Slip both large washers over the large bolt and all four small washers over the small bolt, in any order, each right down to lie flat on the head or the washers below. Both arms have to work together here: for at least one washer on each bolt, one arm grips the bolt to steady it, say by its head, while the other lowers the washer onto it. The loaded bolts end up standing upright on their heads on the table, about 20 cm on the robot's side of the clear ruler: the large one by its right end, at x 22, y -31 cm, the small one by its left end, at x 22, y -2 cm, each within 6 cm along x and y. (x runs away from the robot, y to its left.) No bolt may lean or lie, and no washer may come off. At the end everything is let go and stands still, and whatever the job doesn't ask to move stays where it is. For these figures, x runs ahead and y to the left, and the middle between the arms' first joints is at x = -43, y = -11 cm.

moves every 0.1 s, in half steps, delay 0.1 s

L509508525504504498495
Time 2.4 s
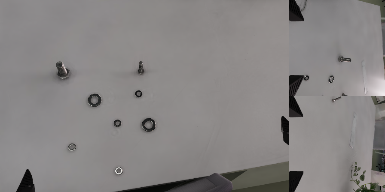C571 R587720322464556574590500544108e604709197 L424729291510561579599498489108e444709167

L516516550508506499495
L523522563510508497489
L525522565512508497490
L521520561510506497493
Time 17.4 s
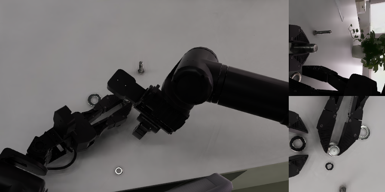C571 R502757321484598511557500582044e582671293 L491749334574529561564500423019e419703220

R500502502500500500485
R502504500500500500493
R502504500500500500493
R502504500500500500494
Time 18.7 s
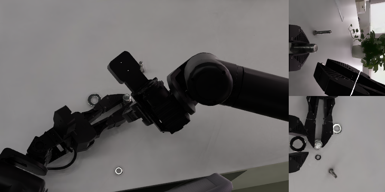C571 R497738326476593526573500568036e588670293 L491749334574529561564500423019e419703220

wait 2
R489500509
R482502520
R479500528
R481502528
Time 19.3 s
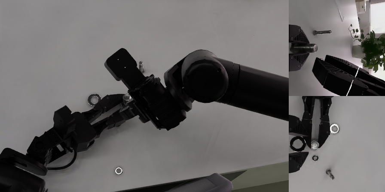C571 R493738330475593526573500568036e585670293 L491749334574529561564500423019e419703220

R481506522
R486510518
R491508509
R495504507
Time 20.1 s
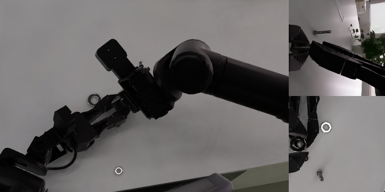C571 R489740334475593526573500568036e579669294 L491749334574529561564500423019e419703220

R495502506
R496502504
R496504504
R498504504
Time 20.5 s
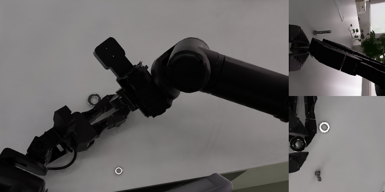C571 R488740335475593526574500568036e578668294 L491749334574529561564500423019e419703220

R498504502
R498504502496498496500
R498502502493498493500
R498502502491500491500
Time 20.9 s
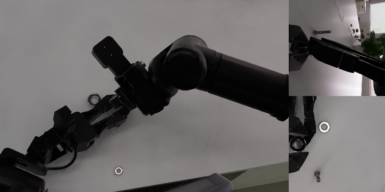C571 R488741335478595523573500568036e575667294 L491749334574529561564500423019e419703220

R500502502491500491500
R500500502495500493500
hold
hold
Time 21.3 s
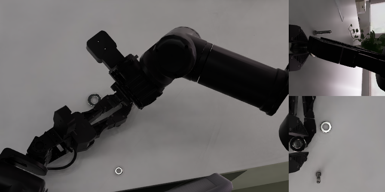C571 R488741335482596519573500568036e570664295 L491749334574529561564500423019e419703220

hold
hold
R500506498498500498500
R502510498494500495500
R500510498
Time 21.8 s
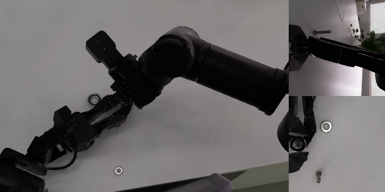C571 R488742335483597518573500568036e569664294 L491749334574529561564500423019e419703220

R500506500
R500504500 L500500500500500500540
L500502500500500500540
R500504500 L500500500500500500540
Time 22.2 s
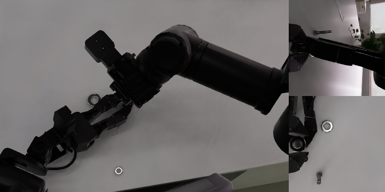C571 R488743335484597517573500568036e567663294 L491750334573530561564500423040e419703220

L502498502500500500539
L504496500502500498526
Re500488504 L502496502502500498516
R500518500e500494502 L502500500500500500506
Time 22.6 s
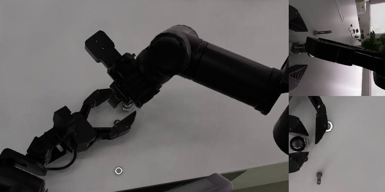C571 R488744335484597517573501568036e567663294 L491749334574529561564500423078e419703220

R504524502
R502526500
R500524498
R500520500
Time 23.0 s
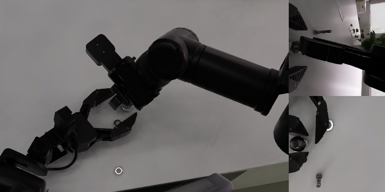C571 R488748335484597518573500568036e567664294 L491749334574529561564500423078e419703220

R500518498
R500516498
R498516498
R498514498
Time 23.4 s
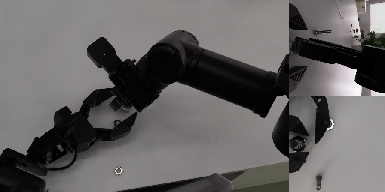C571 R489751335484597517573500568036e567665294 L491750334574529561564500423078e419703220

R498512498
R500510500
R500506500
hold
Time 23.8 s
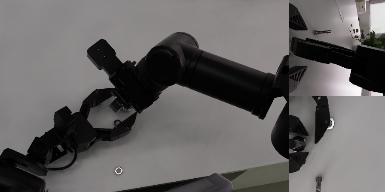C571 R489752335484597517573500568036e566665294 L491750334574529561564500423078e419703220

hold
hold
hold
hold
hold
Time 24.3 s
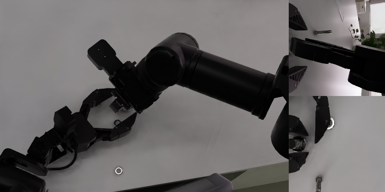C571 R489753335484597517573500568036e566665294 L491749334574529561564500423078e419703220

hold
R500498500500500500514
R500496500
R500496500500500500510
R500496500
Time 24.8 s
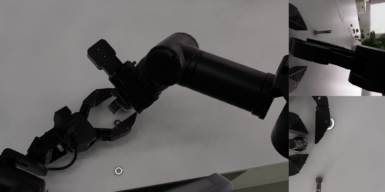C571 R488752335484597517573500568048e566665294 L491749334574529561564500423078e418703219

R500496500 L485492488
R500496500 L469484476
R502466500 L459484471496498502500
R500438500 L461486473492496503500
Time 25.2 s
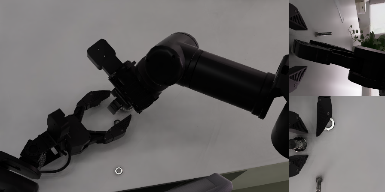C571 R489751334485597516573500568048e567664294 L485747331573530561564500424078e415700217

R497444506 L474490483494496503500
R502446504504498504500 L487496492485492510493
R510438499505496507500 L490502499474488517493
R510454501512492518500 L491490507474488519484
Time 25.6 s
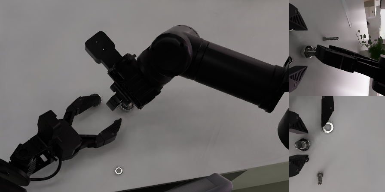C571 R489738334482597518572501569048e573663295 L480748329565544561570496429074e409695215

R508484499519488526500 L491490511474488519487
R515508490519486528506 L491494511474486519489
R516512486517484528506 L488494513474486519494
R518514488517486528507 L492492513474486519494
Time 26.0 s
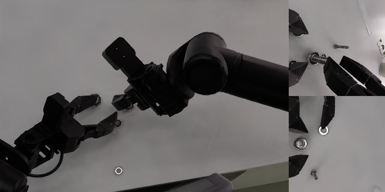C571 R490736334461587528564504577052e591667293 L476750330551566556578492438061e407690221

R519518488517488528500 L492492517474486519500
R520520484517486528505 L490494517474488519495
R520522484517486528500 L486496518474486519500
R522524482517486526505 L486496517474486519495
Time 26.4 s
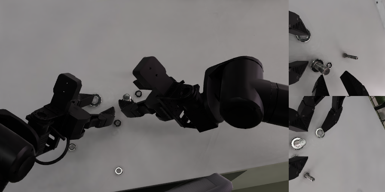C571 R492738334440572535555506583057e609674285 L473751333533583545585493448056e413690234

R524528483515486526500 L488496517474486519500
R524528485515488526505 L486498517472484519495
R524530485515488526500 L488500515472484517500e559472583
R522532484513488524500 L488500513474486515495e536448575
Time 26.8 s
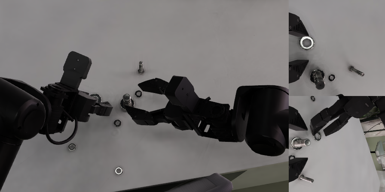C571 R495740331422552536544504590062e620679276 L471751335517594530591496459051e424688249

R523532491512492518500 L481504512478488516500
R519526492510494515500 L487506509480490514500
R513516493505496509500 L496504502489496507500
R513518495503496506505
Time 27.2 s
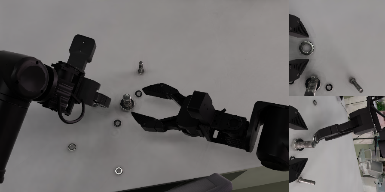C571 R498744330415540535539503592063e623683270 L468752337507598519594500466048e429680259

R510510497509494511505 Le486478502
R513518495509494513500e497530475 L504500498e483474504
R511520493507494513500e493532477
R508512499503498506500 L504500496
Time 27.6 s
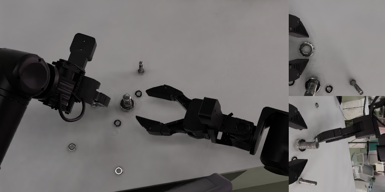C571 R499745329410529532534500594068e623686267 L467752337506598519594501466048e428677260

R506508501 L504502496
L502502498
hold
hold
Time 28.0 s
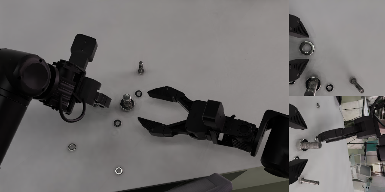C571 R500746329410529533534500594068e622688266 L468752336507598518594500465048e428677260

hold
hold
hold
R487508507
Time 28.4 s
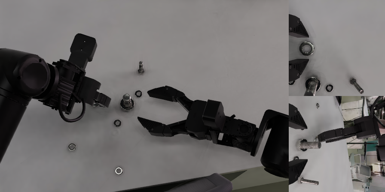C571 R499746329410529533534500594068e621688267 L468752336507598518594500465048e427677260

R477512511
R468510512500500500495
R472506515500500500495
R474504513
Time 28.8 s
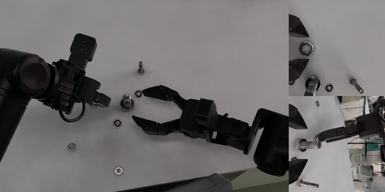C571 R495748331410530532534500594065e618690268 L468752336507598518594500465048e427677260

R483502510
R487500509502500500487
R487500509502500500488
R485498506500500502491
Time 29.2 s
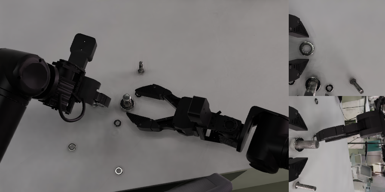C571 R492749332410530533534500594054e615691269 L468752336507598518594500465048e427677260

R485498506
R487500509
R489498507
R493498505500500500460
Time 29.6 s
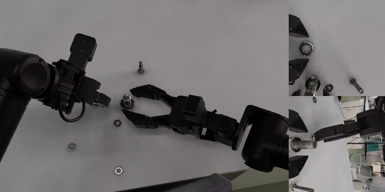C571 R489749333410529532534500594052e613692269 L468752336507598518594500465048e427677260

R498498504500500500460
R498498502500502500460
R498498502500502500476
R498498500500500500481
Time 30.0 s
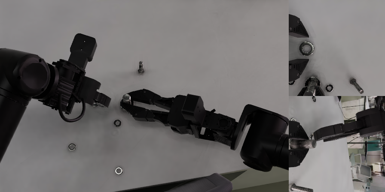C571 R489749334410529533534500594019e612692270 L468752336507598518594500465048e427677261

R498498500500500500481
R498498502500500500481
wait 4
L502504502
L503508506
L503508506
L507506507e497478510
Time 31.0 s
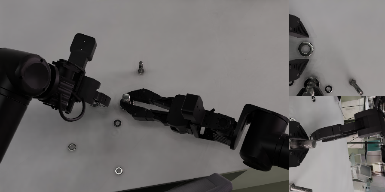C571 R489749334410529533534500594019e612692270 L468753337507598518594500466048e428676261

L505508507e495472509
L495508506
L498510504
L503510506
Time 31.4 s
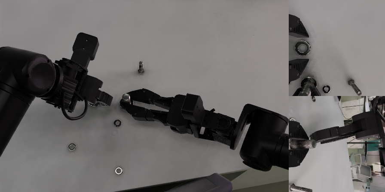C571 R489749334410529533534500594019e612692270 L468754338507598518594500466048e427673262

L506506505e501482508
L504504502e497480508
L494506503
L498506502
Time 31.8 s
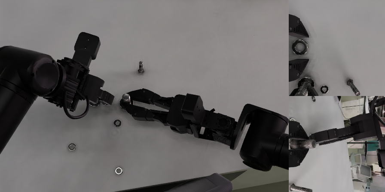C571 R489749334410529533534500594019e612692270 L469756339507598518594500466048e427671263

L500504502
L502502502
L502504500e498486504
L502504500e498484504
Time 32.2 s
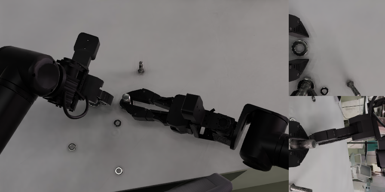C571 R489749334410529533534500594019e612692270 L470756339508598518594499466048e427670263

L496504500
hold
L500502500
L500504500
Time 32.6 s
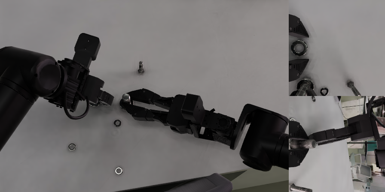C571 R489749334410529533534500594019e612692270 L469757339507598518594500466048e427669264

hold
L500504500
L500506500
L500506500e500488504
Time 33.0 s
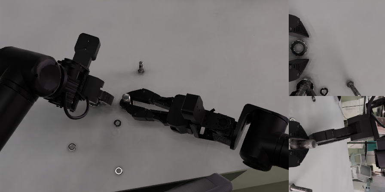C571 R489749334410529533534500594019e612692270 L469757340507598518594500466048e427669264

L500500500
L500500500500500500500
hold
hold
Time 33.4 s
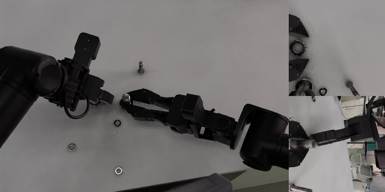C571 R489749334410529533534500594019e612692270 L469757340507598519594500466048e427667264

hold
hold
L502500498500500500480
L502500498500500500480
L500502500500500500485
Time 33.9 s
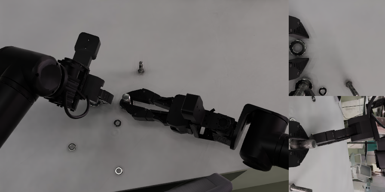C571 R489749334410529533534500594019e612692270 L469756340507598519594500466035e426667264

L500504498498500500493
L500504498500500500493
L500504498500500500494
L504488480500500500504
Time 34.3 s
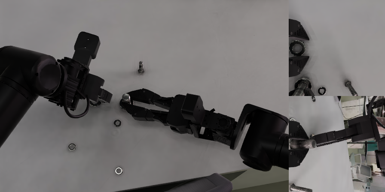C571 R489749334410529533534500594019e612692270 L470756340508598519594499466035e425667263

L510472465
L517454456
L524444452
L541442458508506497500
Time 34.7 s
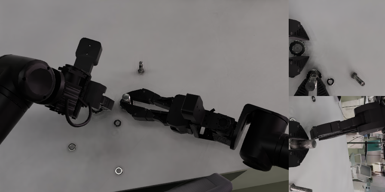C571 R489749334410529533534500594019e612692270 L472749331507598518594499467035e420668259

L556442468517508494500
L571444476521508492500
L576448483523510491500
L550468490515508494500
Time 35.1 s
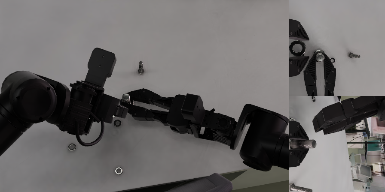C571 R489749334410529533534500594019e612692270 L486738326514594531592499461035e415668255

L513488495
L496498504
L498496504
L500496504
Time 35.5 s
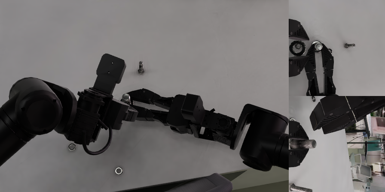C571 R489749334410529533534500594019e612692270 L487738325514593532592500460035e415669254

L500496504
L500496502
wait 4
L503500512
L507502523
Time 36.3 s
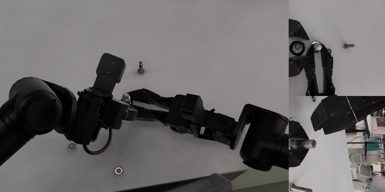C571 R489749334410529533534500594019e612692270 L487737326514593533592500461035e415669255

L511504529
L511506527
L509510523
L508512519
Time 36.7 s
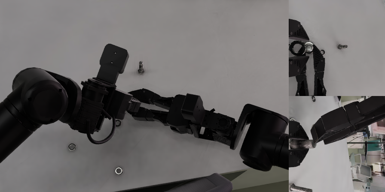C571 R489749334410529533534500594019e612692270 L489738332515593533592500461035e419669258

L505510511
L503508506
L505508509
L505506507
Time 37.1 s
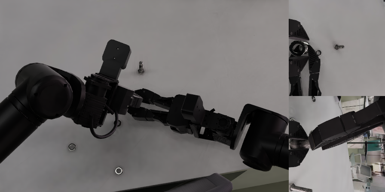C571 R489749334410529533534500594019e612692270 L490739335515593533592500461035e421669259

L505504507
L504504504
L504504504
L502504502
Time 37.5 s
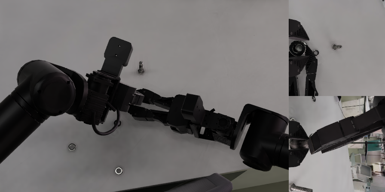C571 R489749334410530533534500594019e612692270 L491739336515593533592500461035e422669260

L504506502
L504506502
L504504502498500502500
L502504500494500503500
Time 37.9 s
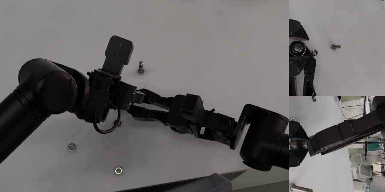C571 R489749334410530533534500594019e612692270 L491740337514593533592500461035e424669262

L502504500492500503500
L502506500489502505500
L502506498487502507500
L500502500492500503500
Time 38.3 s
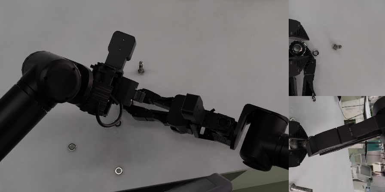C571 R489749334410529533534500594019e612692270 L491741337511596525592500461035e427667265

hold
hold
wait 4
R500500500500500500540 L502504498496500502500
R500500500500500500540 L500506498492500503500
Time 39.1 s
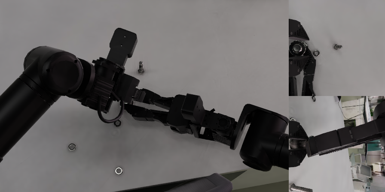C571 R489749334410529533534500594023e612692270 L491741337511597524592499461035e429666266

R502502500500500500540 L500506500496500504500
R502502500500500500538 L498504502
R502504500500500500525 L498504500
R502504500500500500515 L498506500
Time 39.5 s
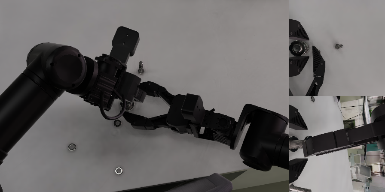C571 R489748334410529533534500594074e612692270 L492741337510597521592499461035e431666267

R502504498500500500506 L498520500
L498532498
L500532496
L500524498
